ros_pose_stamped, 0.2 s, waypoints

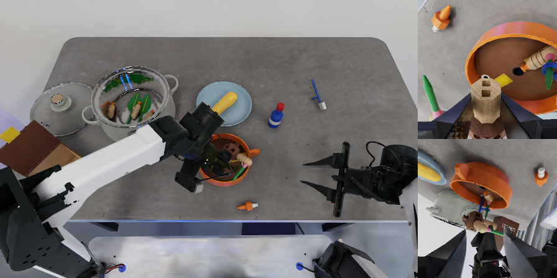R 205 -236 168, 38 75 -54, -92 22 -33, 35. L 254 -34 132, 11 -47 -88, 61 73 -31, 26. Camera -3 3 739, 47 0 -88, -2 -100 0
right_pose: {position: {x: 0.2051, y: -0.2356, z: 0.1679}, orientation: {x: -0.600, y: 0.639, z: 0.166, w: 0.452}}
right_gripper: {position: 0.0354}
left_pose: {position: {x: 0.2538, y: -0.0340, z: 0.1321}, orientation: {x: 0.303, y: 0.920, z: -0.212, w: 0.128}}
left_gripper: {position: 0.0260}

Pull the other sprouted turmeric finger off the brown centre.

right_pose: {position: {x: 0.2092, y: -0.2343, z: 0.1674}, orientation: {x: -0.673, y: 0.575, z: 0.104, w: 0.453}}
right_gripper: {position: 0.0358}
left_gripper: {position: 0.0000}
